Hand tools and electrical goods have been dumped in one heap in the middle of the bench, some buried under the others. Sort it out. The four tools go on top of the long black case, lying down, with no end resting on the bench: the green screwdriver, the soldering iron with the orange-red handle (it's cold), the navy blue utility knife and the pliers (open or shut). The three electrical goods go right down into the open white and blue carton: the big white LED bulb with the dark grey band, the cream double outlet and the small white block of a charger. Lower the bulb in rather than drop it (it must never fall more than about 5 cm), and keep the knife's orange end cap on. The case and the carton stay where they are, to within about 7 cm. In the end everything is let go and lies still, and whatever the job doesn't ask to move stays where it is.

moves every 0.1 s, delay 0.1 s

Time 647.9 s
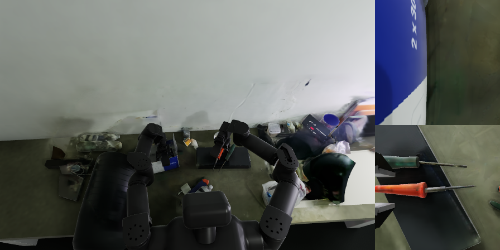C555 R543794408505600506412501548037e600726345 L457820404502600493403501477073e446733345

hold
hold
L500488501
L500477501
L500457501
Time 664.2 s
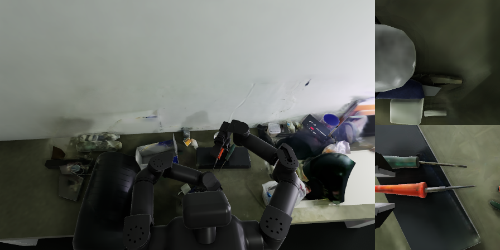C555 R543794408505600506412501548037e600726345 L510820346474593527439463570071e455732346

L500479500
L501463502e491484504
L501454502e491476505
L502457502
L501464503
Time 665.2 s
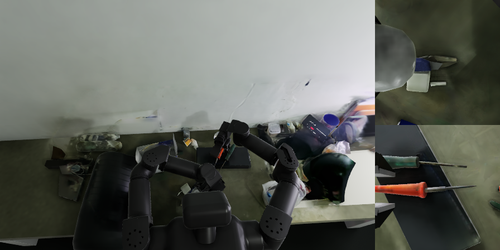C555 R543794408505600506412501548037e600726345 L510799346474593527439463570071e451719348

hold
L493495503499493500490
L485491507497486500490
L473485514496474499490
L466481517495466498490e461476497
L460478520494462498490e454470493
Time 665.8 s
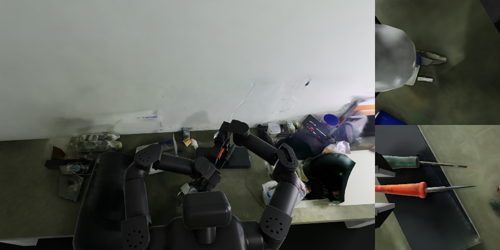C555 R543794408505600506412501548037e600726345 L505796348470594517426466558071e445718348

L458475522495461498490
L458476521495460496490
L459476520495460495490
L460478522496460494490e453480476
L461480524497460493490e457480474
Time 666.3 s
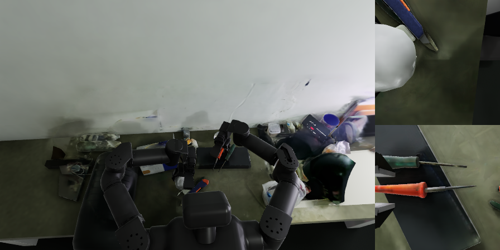C555 R543794408505600506412501548037e600726345 L482784357478596482403476491071e418709339

L461482530499460494490
L464486532499460493490
L467491535500460492490
L469493538501459493490
L471496541501459493490
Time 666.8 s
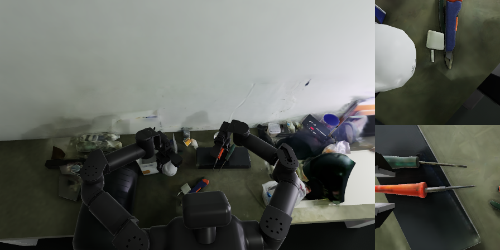C555 R543794408505600506412501548037e600726345 L464777371508596474431487429071e401705327

L472497543502460493490
L472499543503460493490
L472500543504460494490
L473509542505461495490
L474517540505462495490
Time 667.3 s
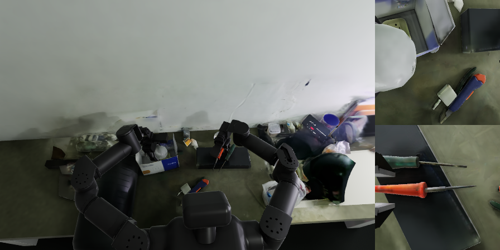C555 R543794408505600506412501548037e600726345 L450777392532595495495497400071e396708321

L483538523503477497490
L491553510501490499490
L498561499499497500490
L498560498
L499549498
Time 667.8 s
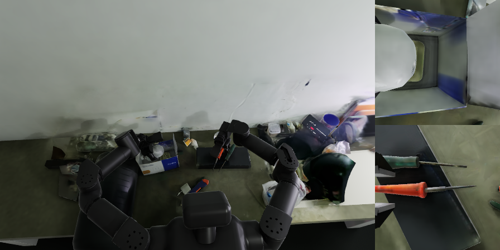C555 R543794408505600506412501548037e600726345 L444795400535593510524501403071e396716322

L498540498
L499526500
L499520500
L499510501500500500514
L499504500500500500509
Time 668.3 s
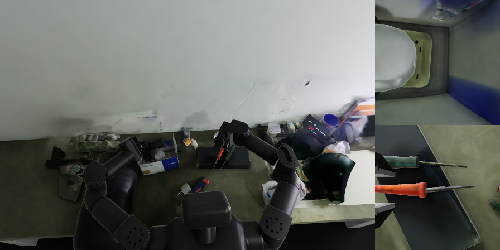C555 R543794408505600506412501548037e600726345 L444813400535593509524500403071e399723324

L499501501500500500507
hold
hold
hold
hold
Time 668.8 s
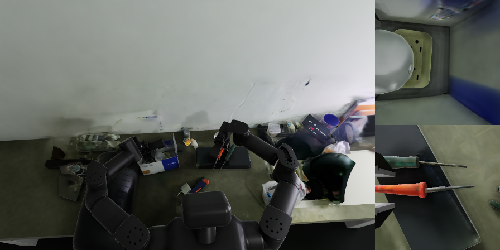C555 R543794408505600506412501548037e600727345 L444814400535593509524500403079e399723324

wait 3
R494502491500502500500 L500489500
R488504482499504500500 L500479500
R478509467498505501507 L500461501
R471511457498507501507 L500449501
R465513448498508501510 L501442502
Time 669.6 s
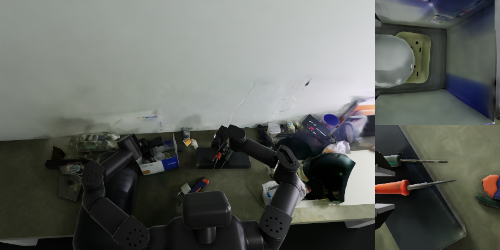C555 R537796399505600505416501555041e601729343 L444804399534594508524499403079e398719323

R463513445498509502507 L501442502
R462515443498509502509 L501453502
R461515442497508502506 L501463502
R464514446497507501508 L501481500
R468512451498507501506 L500492500
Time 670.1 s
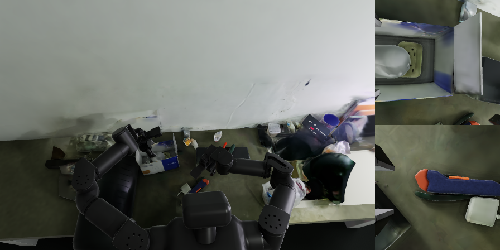C555 R520802373503600502428501569054e598738342 L444782400534593509524500403079e395711320

R476509464498505501505
R483507474498503501500
R493504488e494497504
R497502494e498494504
hold
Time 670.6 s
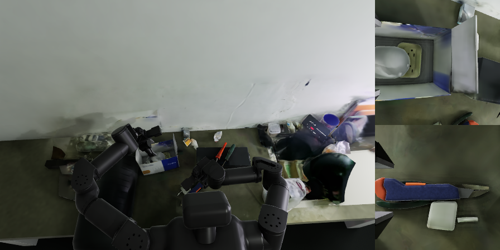C555 R511805359501600499433501574059e591743343 L444781400535593509524501403079e395710320

hold
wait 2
R495506496
R489512492499500501500
R486522489499499501492
R486529489499499501492
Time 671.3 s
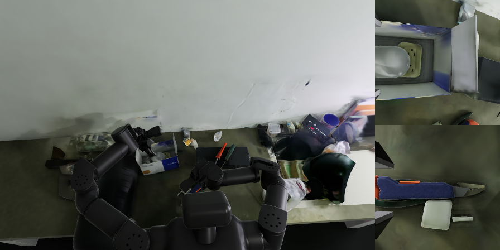C555 R509807358501600499433501574059e589743343 L444781400535593509524500403079e395710320

R492528492499500500494
R498523496
R501518499
R501515499
R501508500499500500460
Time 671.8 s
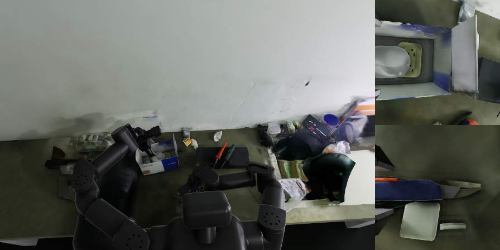C555 R505818355500600499432501574052e585749341 L444781400535593509524500403079e395710320

R500503500500500500460
R500501500500500500460
R500501500500500500472
R500501500500500500472
R500501500500500500472
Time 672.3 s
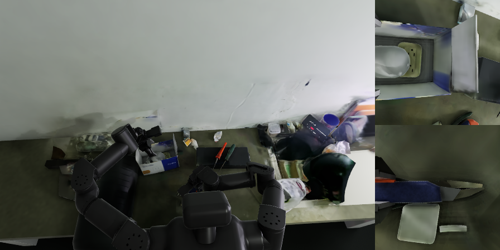C555 R506820355500600498432501574029e585750341 L444781400535593509524500403079e395710320

R500494500
R500487500
R500476501
R500469503
R499471503
R499475502
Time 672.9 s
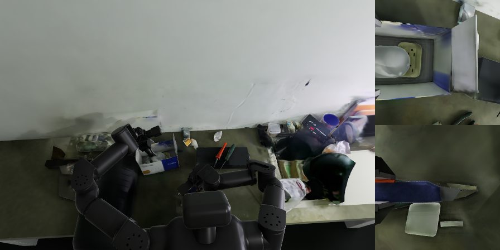C555 R506811355500600498432502573029e586747342 L444781400535593509524500403079e395710320

R500486501e502486507
R500493502e501490505
R502497502
hold
hold
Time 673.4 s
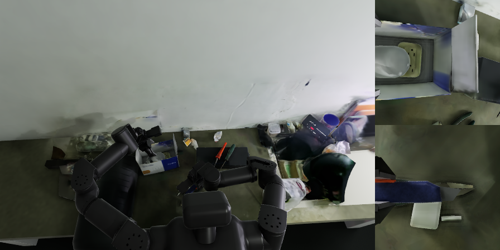C555 R505806355500600498432501574029e587742344 L444781400535593509524500403079e395710320

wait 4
R511498504500499500490
R522497507500498500490
R539493514500496501490
R550490518500495501490
R560489524500495500490
R562489525500494500490
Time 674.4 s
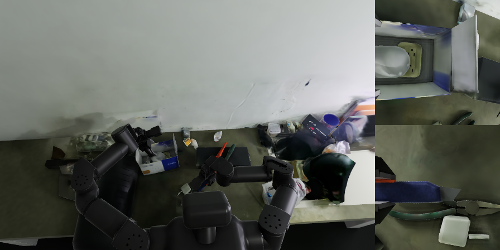C555 R523804361500600497427502568029e603737339 L444781400535593509524500403079e395710320

R562490532501495501490
R560491537501495501490
R557493543500495500490
R554494547500495500490
R549496552501495500490
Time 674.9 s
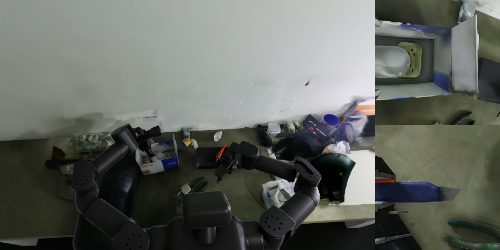C555 R551800378499600497418501557029e619728330 L444781400535593509524500403079e395710320

R546498555501495500490e489502511
R541501554500496500490e481506518
R539504550499496501490
R524514532
R512521517
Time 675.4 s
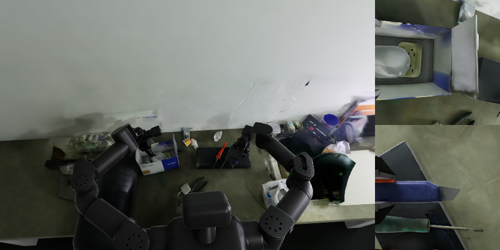C555 R572801403499600497413501549029e613728336 L444781400535593509524500403079e395710320

R502523503
R501519499
R499510499500500500514
R499505499500500500514
R499502499500500500512
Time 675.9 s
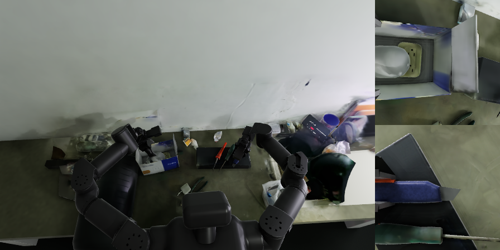C555 R574809406500600497413501549034e608730339 L444781400535593509524500403079e395710320

R499501499
hold
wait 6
R499490499
R498480497
R489473484501501500506
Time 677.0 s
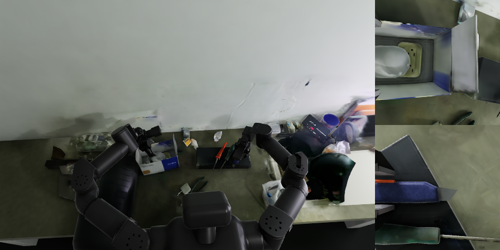C555 R573807404500600496413502549042e610730338 L444781400535593509524500403079e395710320

R481473471501503500506
R470485457500503500510
R464496451500503500507
R456503452500503500510
R452505457500504499506e499518495
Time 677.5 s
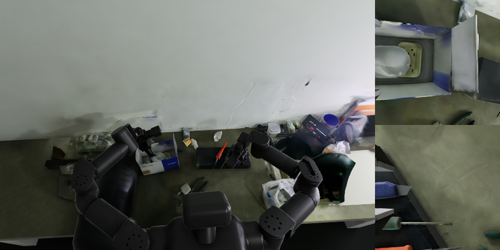C555 R562799387501600497417502556053e619729330 L444781400535593509524500403079e395710320

R446507464500504499508e487523504
R440509468500503501505
R440509472500503500507
R441510473499503499500
R439510474499503500506
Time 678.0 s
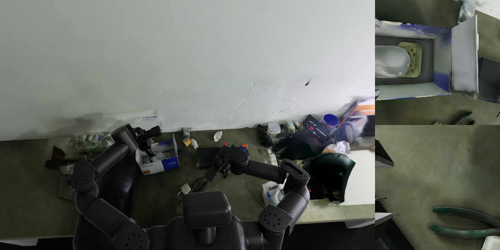C555 R536803371503600497423504564064e610738333 L444781400535593509524500403079e395710320

R439510475500504500500
R445509477500503500505
R451508479499502500500
R466506486499502499500e467499515
R476505490500502499500e476493513
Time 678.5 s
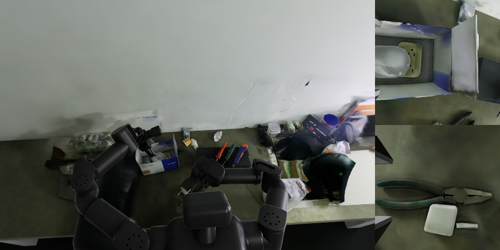C555 R511807360503600497427505568070e590747341 L444781400535593509524500403079e395710320

R490501499
R497500500
R500499502
R500499502
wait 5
R499508498501500502500
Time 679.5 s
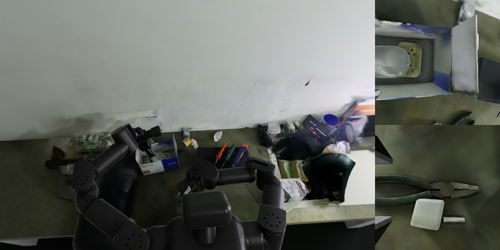C555 R505808357504600496429505570071e584746343 L444781400535593509524500403079e395710320

R498515497503500504500
R499525493502500503500
R499530492502499503500
R500527495
R502521497
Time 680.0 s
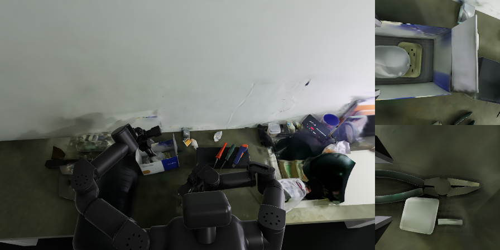C555 R504818356498600501428498569071e586750341 L444781400535593509524500403079e395710320

R501515499
R500513498
R499508498500500500460
R499503499500500500460
R499501499500500500460
